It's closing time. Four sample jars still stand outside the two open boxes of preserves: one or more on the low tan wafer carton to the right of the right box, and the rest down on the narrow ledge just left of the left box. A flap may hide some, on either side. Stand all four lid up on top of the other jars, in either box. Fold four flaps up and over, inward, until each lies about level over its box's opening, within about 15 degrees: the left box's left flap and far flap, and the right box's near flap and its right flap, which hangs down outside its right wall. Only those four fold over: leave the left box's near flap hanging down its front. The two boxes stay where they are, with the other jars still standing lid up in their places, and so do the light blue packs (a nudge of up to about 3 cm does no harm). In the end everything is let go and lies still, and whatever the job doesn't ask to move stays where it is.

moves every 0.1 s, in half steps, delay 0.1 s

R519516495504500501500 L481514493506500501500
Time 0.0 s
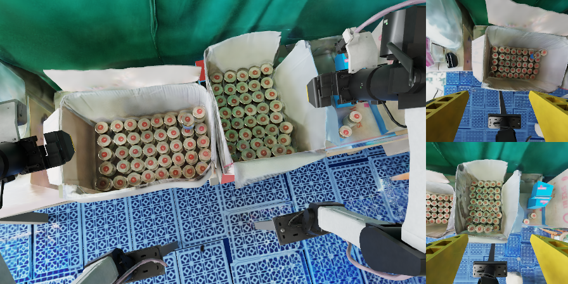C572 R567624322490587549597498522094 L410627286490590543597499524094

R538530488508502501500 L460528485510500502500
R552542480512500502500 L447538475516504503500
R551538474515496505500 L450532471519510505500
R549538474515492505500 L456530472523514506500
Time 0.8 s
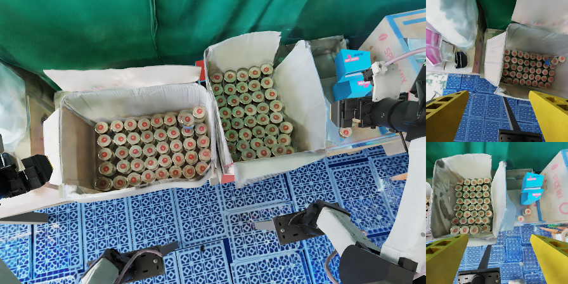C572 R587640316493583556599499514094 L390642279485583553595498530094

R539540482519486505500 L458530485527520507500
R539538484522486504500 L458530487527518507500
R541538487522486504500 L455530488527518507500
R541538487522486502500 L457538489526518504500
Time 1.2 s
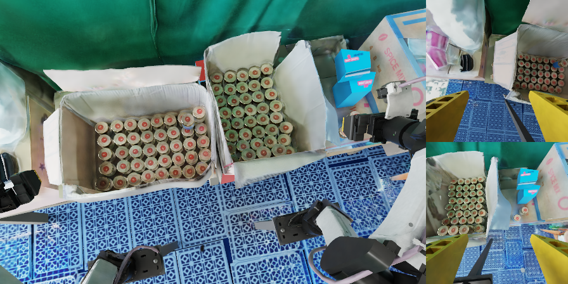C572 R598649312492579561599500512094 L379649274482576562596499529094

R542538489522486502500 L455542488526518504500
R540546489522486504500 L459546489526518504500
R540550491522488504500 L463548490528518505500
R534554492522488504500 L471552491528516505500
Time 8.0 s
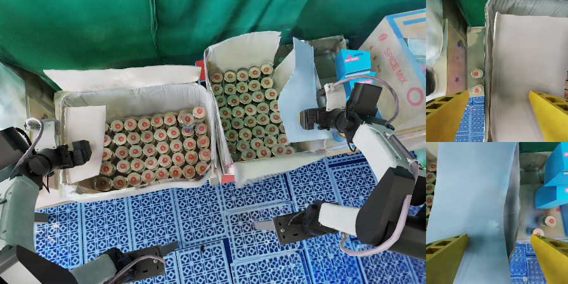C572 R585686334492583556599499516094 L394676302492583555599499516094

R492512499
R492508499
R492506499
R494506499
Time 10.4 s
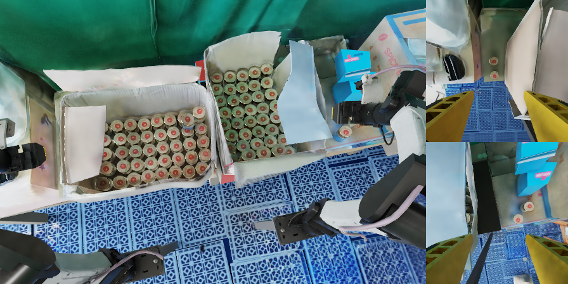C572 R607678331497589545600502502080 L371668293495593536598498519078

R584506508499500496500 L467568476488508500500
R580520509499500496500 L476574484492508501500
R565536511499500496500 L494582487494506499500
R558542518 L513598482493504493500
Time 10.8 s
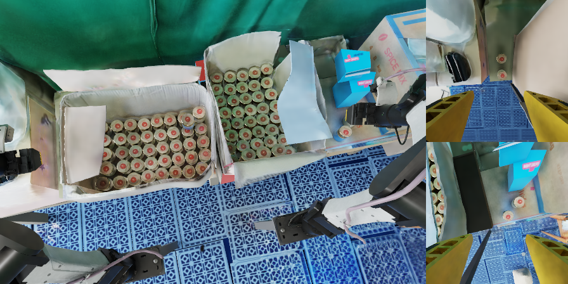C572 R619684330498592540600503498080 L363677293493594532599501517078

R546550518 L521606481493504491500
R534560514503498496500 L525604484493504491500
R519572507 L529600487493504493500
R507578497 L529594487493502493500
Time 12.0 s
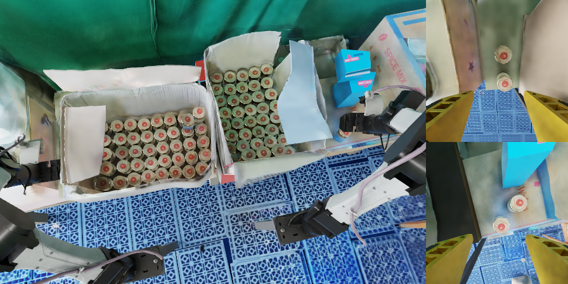C572 R626709335501591541600500498080 L364708293493595530599502516078

R505522497 L527534486495502491500
R503522496 L529534487495502491500
R503522496 L527534486497502493500
R503514494 L525526484497500493500
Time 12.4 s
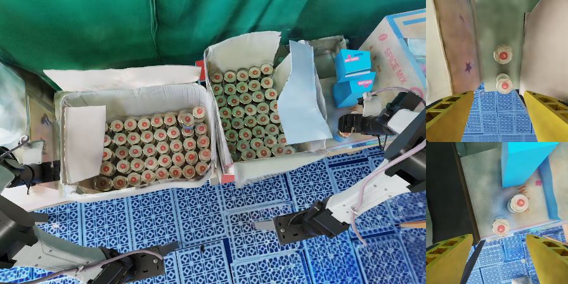C572 R626712335501591542600500498080 L364711294493595531599502516078

R503508494 L525522482495500491500
R503504494 L523518484495500491500
R505504497 L523516484497500491500
R505504497 L523514484497500493500
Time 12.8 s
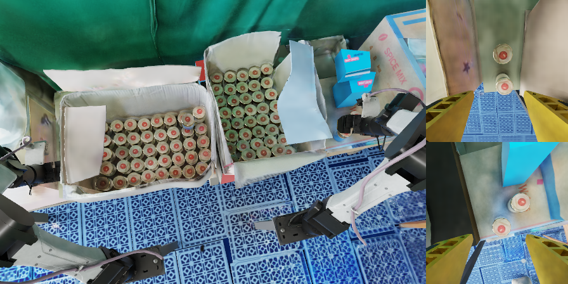C572 R626713335501591541600501498080 L364712294493595530599502516078

R503502496 L523514484497500493500
R504500499 L518508489499500494500
L509502495
L506498499
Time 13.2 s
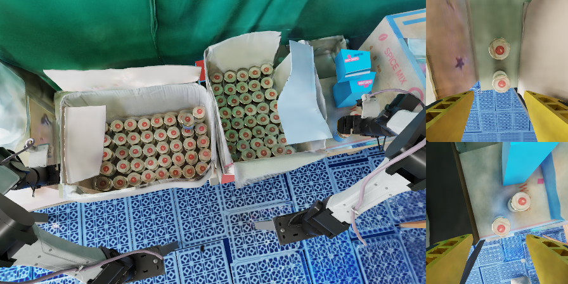C572 R626713335500591541600500498080 L366714292496596529599500516078

L504498501
L504496501
L502496502
L500496502
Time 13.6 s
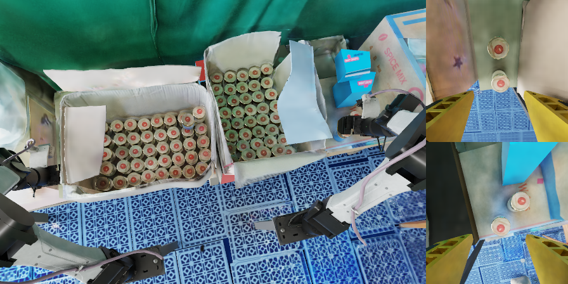C572 R627713335500591541600500499080 L367714291496596529599499516078

L500496502
L498496502
L498496502
L498496502
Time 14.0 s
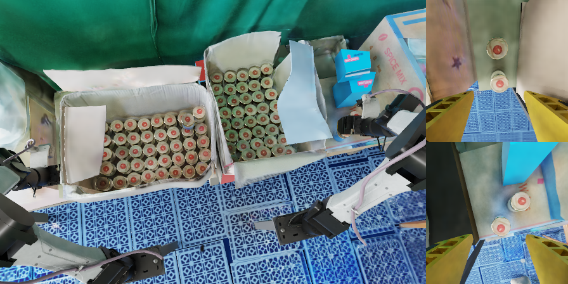C572 R626713335500591541600500499080 L367714292497596529599498516078

L498496502
R505524505 L500522502
R509548510 L502546502
R509570510 L504572499
R507568509 L516592490493500495500
R507542509 L518578487491500492500
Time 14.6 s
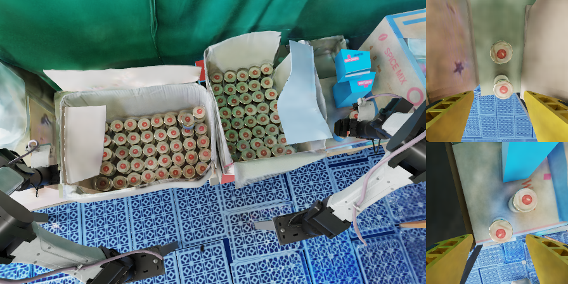C572 R627722335500591541600501499080 L366719293494595532599501516078

R507532509 L513564492495500495500
R510526512 L509554497
R509530510 L511556496
R507524507 L516554490493502495500
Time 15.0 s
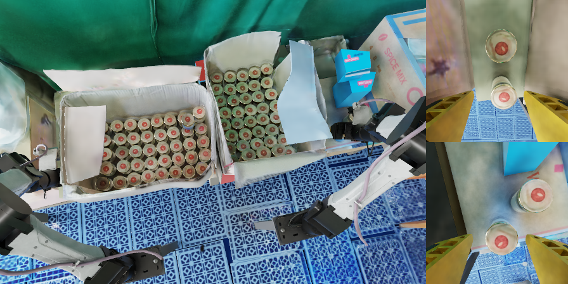C572 R627730335499592540600501498080 L366727293494595532599500516078

R507518509 L513546492495502495500
R508512512 L509540493
R508510512 L507536497
R508510512 L509538495
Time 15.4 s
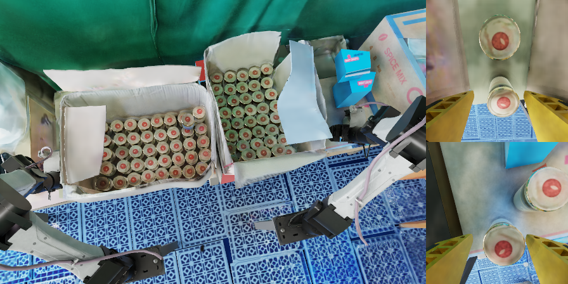C572 R627734335499592540600502498080 L367731292495595531599499516078

R508512512 L509538495
R508512512 L509538495
R509506510 L509530495
R508500512 L509524495
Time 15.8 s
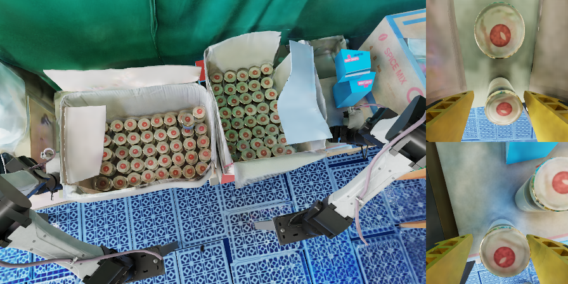C572 R627737335499592540600502498080 L367734292496595530599499516078

R510494512 L507520497
R510494512 L507520497
R508494512 L507520497
R508494512 L507516497
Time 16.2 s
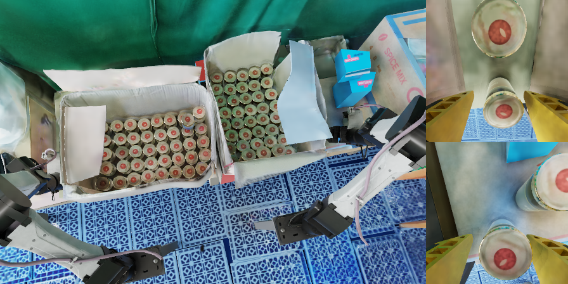C572 R627737335499592540600502498080 L367736292496595530599499516078

R507496509 L502506500
R503498505
hold
hold
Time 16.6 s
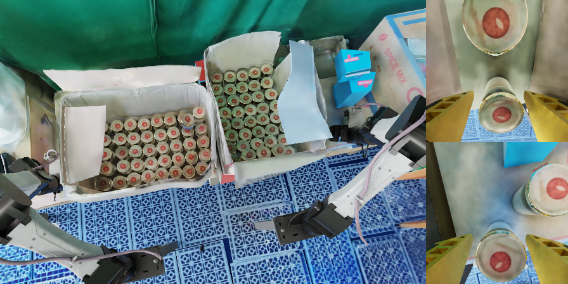C572 R628737336500591541600501498080 L368737291497596529599498516078

hold
R500500500500500500460 L498500502500500502460
R500500500500500500460 L498500502500500502460
R500500500500500500460 L498500500500500500460
R498500500500500500460 L498500498498500500460
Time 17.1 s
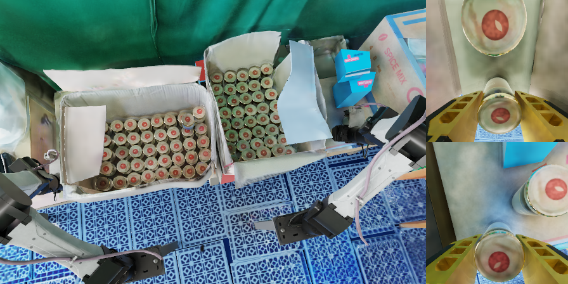C572 R628737336500591541600500498048 L368737292497595530599498516048

R498500500500500500460 L498500498498500500460
R498500500500500500460 L498500500498500500460
R498476500 L498474500
R498450500 L498450500
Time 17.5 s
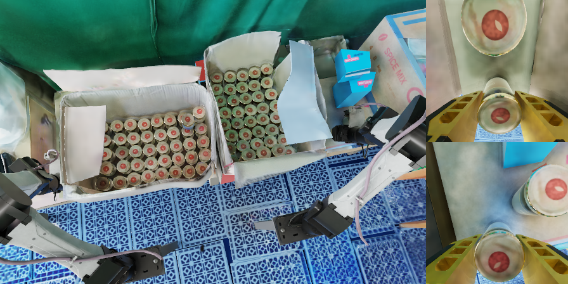C572 R628737336500591541600500498048 L368737292497596529599498516049

R500422500 L493420503
R505396507 L484392511507500509490
R513376516509500493490 L472374522510500514490
R513374516509500493490 L472370522512500514490
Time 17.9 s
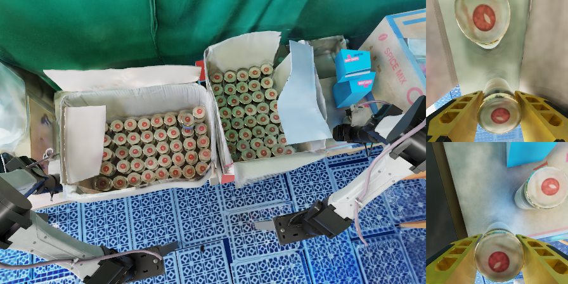C572 R626730334497593537600504498048 L371731289502597525598494516049

R515380509509500493490 L478376510510500512490
R519380505510500491490 L477378504510500514490
R522378502512500492490 L474374500510500514490
R522376500512500490490 L472374497512500514490
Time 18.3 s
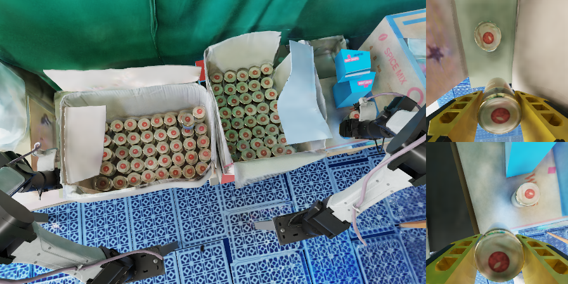C572 R626716332496593536600505498048 L372717288503597524599493516049

R519374505512500490490 L465372500512500514490
R512374510512498490490 L463372504512500514490
R512374514514498490490 L462370510512500514490
R510374516512498490490 L463370512511500516490
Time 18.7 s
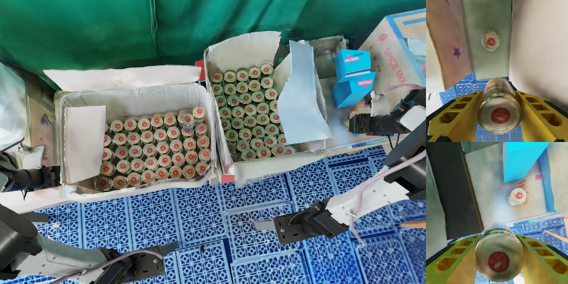C572 R626702331497593536600505498048 L371703287503597524599493516049

R506374515512500492490 L463370512513500516490
R501372516512500492490 L464370508514500514490
R491376519514498490490 L466370507512500514490
R478380521514498490490 L468370507512498514490
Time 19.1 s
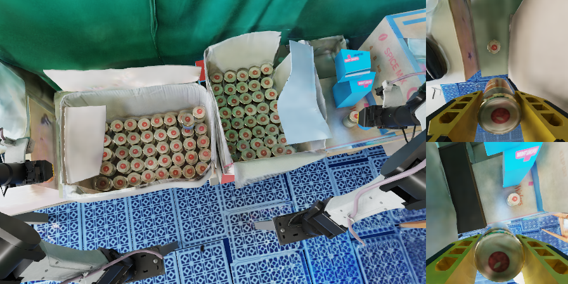C572 R626688331497593536600504498048 L369688288503597524599493515049

R455392525512496492490 L480368513514500514490
R443402525509498493490 L487368514514500514490
R433418525509498493490 L507374519514500514490
R429430523509500493490 L522380526512500514490
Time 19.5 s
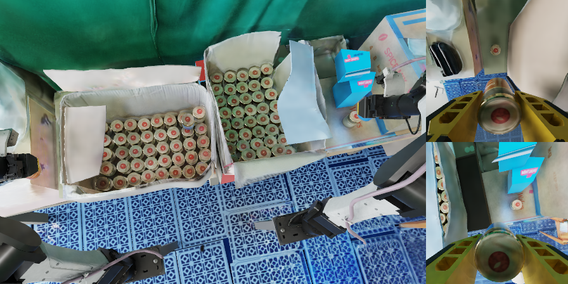C572 R619677334496593537600504503048 L367675289502597524599494515049

R425444522507500493490 L543396534512500512490
R420456517507500495490 L556410540512500512490
R419468513 L565428537510496512490
R417476508503502496490 L567440536509494510490
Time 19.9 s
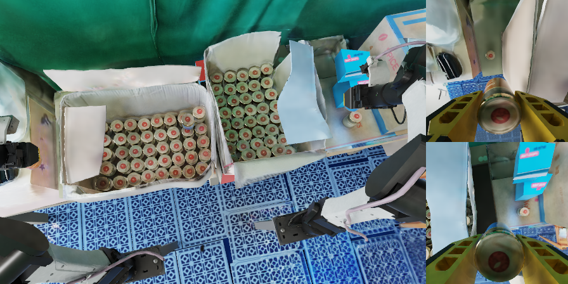C572 R606671339495592540600502508048 L375665294502597525599495511049

R418482506 L570450532509492510490
R420484507503502496490 L572462528507492507490
R422484505 L573470524505492505490
R424482507505504497490 L573474524505492505490
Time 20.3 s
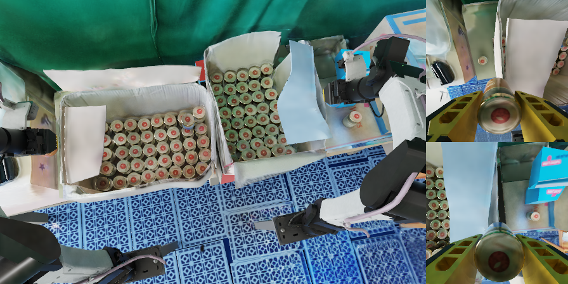C572 R591671343494592539599502512048 L388661302501596526600497508049

R424482507505504497490 L571474524507490505490
R424482507505504497490 L571472524507490505490
R425482510505504497490 L571470524507490505490
R427482514505504497490 L569472526507490505490
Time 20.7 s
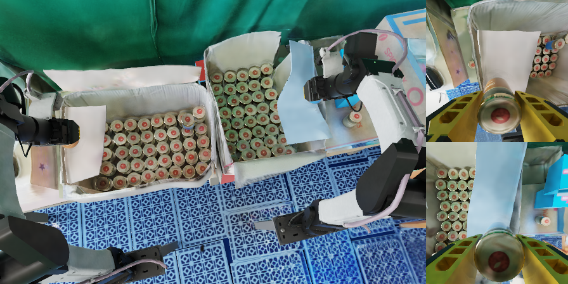C572 R577671345492592538599502516048 L401662308501597525600497507049

R428482518507506497490 L569472526509490506490
R429482527507506497490 L566472527509490506490
R430480533507508497490 L566472529507490505490
R429478537507508497490 L564472531507490505490
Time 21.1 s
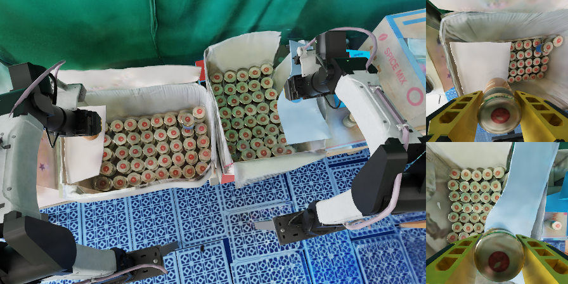C572 R563671347491592537598502519048 L415661313501597525600497505049

R429478537507510497490 L563474537509490506490
R429478535507510497490 L560478541507490505490
R430482533507510497490 L560490543508490503490
R430484533507510497490 L558496542508490503490
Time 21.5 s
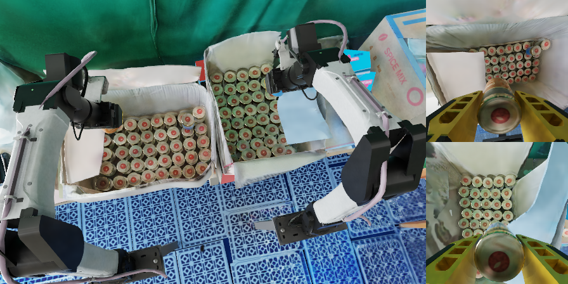C572 R549671352491592538598502520048 L428661319501597526600498504049

R432490531505510497490 L552510539508490503490
R434496533505510497490 L548520541508490503490
R440510532505510497490 L535538534508490503490
R444522531505510497490 L524552524506490503490
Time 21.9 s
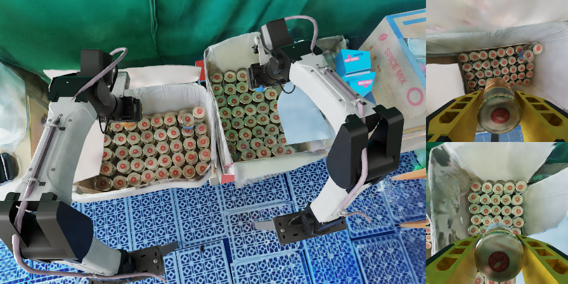C572 R536673357491592538598501520048 L439666325501596528600498503049

R456538531507510497490 L509570508501490504490
R464544532509510497490 L501584496497492506490
R480552525507508497490 L495586493497492506490
R491562519505508495490 L491584490497494504490
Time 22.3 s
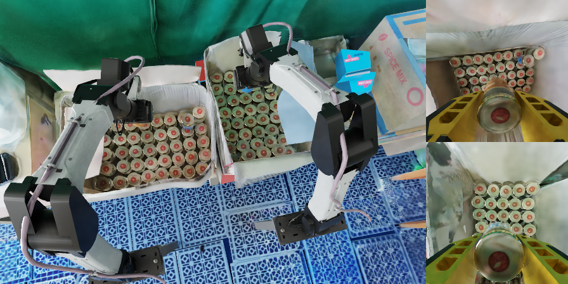C572 R528682362491592538598502519048 L443677329501595530600498504049

R500574510503506494490 L491582490497494504490
R506586499499506494490 L491582490497494504490
R509592493495506493490 L491584490497494504490
R509590495497506493490 L491584490497494504490
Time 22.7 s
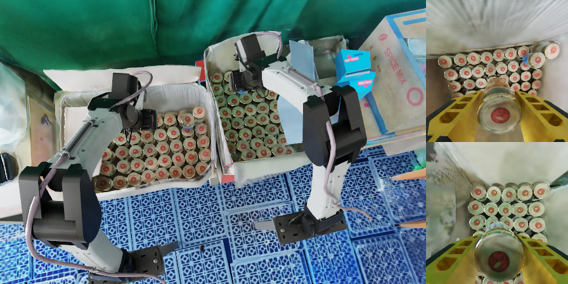C572 R526694366491591541598502518048 L443692329500595530600498505049

R509584495499504494490 L491584490497496504490
R512582492497504493490 L491582490497496504490
R512570490497504493490 L491582490499496504490
R512556490497504493490 L491576490499496504490
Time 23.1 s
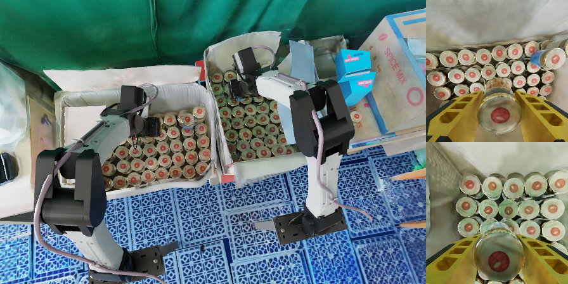C572 R525708366491591541598502518048 L443706329500596530600498505049

R512536490499504494490 L492554488497494504490
R512518492501504494490 L492544488497494504490
R512508492501504494490 L493534495501496504490
R512506490499504494490 L493534495
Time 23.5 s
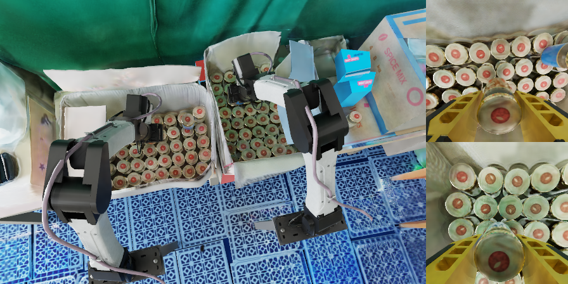C572 R526713366491591540598502518048 L443716328500596529600498505049

R512506490499504494490 L491532490499496504490
R512506492499504494490 L491522490499496504490
R512506492499504494490 L491516492
R512506492499504494490 L493514495
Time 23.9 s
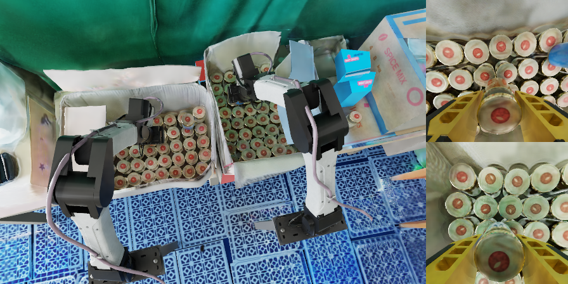C572 R526713366491591540598502518048 L442721328500596529600498505049

R512504492501504494490 L493516495
R510506491499504494490 L491520490499496504490
R510506491 L491520490
R509504493 L491514492
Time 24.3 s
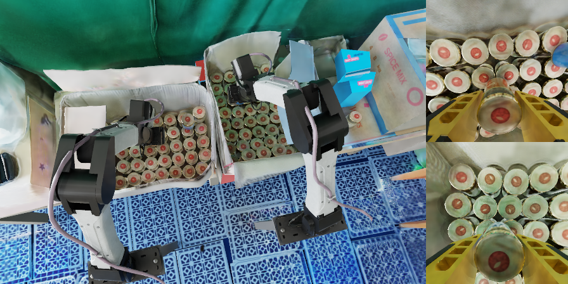C572 R526713366492591541599501517048 L442724328500596529600498505049

R509504493 L491508492
R509504493 L493506493
R507504495 L491506492
R505504497 L491506490
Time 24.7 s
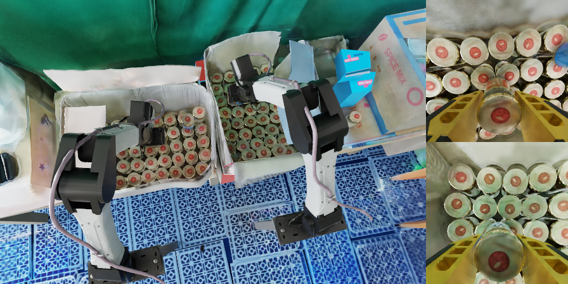C572 R526713366493591541599500516048 L442725328500596529600498505049

R505504497 L491506492
R503504496 L493504493
R503504496 L493504493
R503504496 L493504493
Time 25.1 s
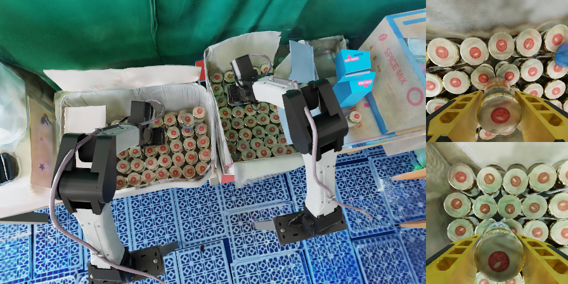C572 R526713366493591542599500516048 L442725328500595530600499505049

R503502496 L493504491
R503502496 L493504493
R502502498 L495504493
L495504491
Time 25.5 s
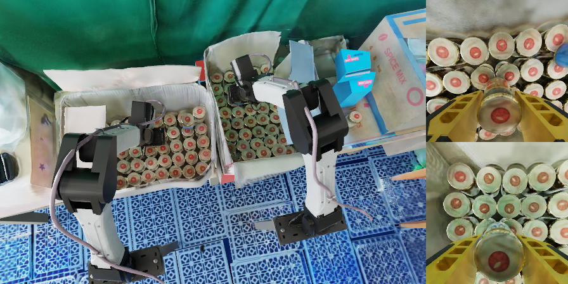C572 R526713366494591541599499516048 L443725328499595530600500505049

L495504491
L495504491
L497504491
L497504491
L495504491
L495504491
R500502498500500502521 L495504491498498500520
R500502498500500502521 L497504491498498500520
R500502500500500502518 L497504491498498500517
R484482524509498508500 L496500497
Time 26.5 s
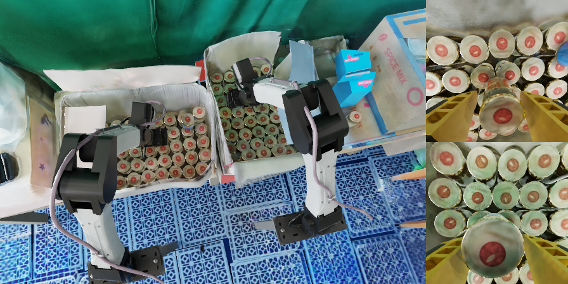C572 R529716362497593537599497515067 L443725327499596530600500505067

R480480525509498508500
R480480523509498508500
R482456521507498507500 L498474500
R483432517507498507500 L498450500
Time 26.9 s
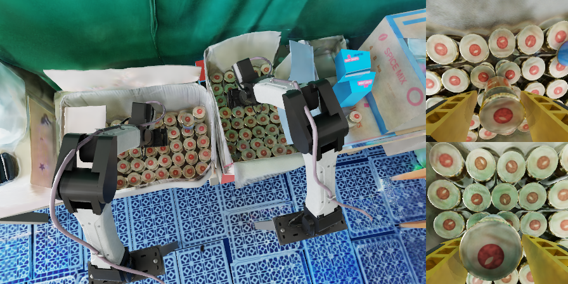C572 R528715363497592538599497515068 L442726327499596529600500506067

R486410510505498505500 L499420504
R488388508507498505500 L500388522510500500500
R486364512511498508500 L500370535516500499500
R484356511515498509500 L501366541518500499500
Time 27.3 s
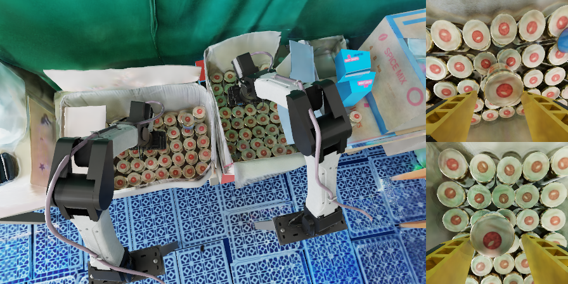C572 R529708362498594535599496515068 L442720322498598521600501506067

R487362504513498508500 L501368541518500499500
R490370498511498508500 L502368537516500499500
R503380492509500508511 L500368535516500499500
R516382489511500508511 L500368535518500499500
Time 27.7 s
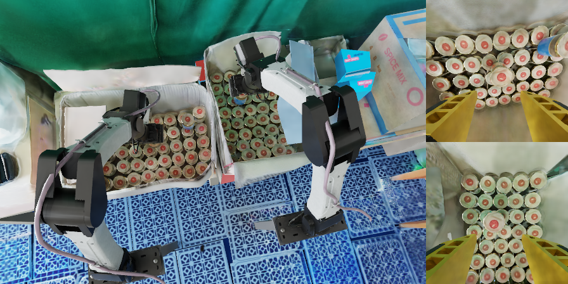C572 R529692361497593536599497515071 L442706323498598521600501506067

R534396481511498508505 L501366533518500499500
R552408478511498508500 L501366531518500499500
R568436469505498505500 L497366528518500499500
R577466454 L496366526518500499500
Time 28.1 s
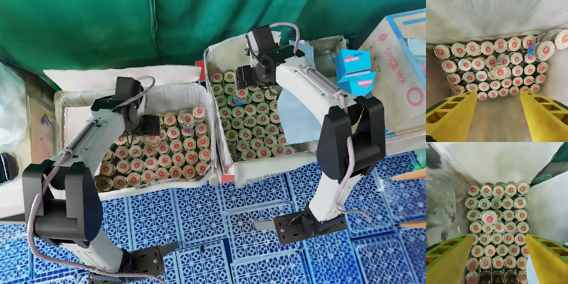C572 R535678360495591541599498514078 L442691324498598522600501506067

R577486452 L485370520516500499512
R577490452498494502500 L473372516518500499512
R576488458502494502500 L452384510518498499505
R575484462504494503500 L442394505516502499500
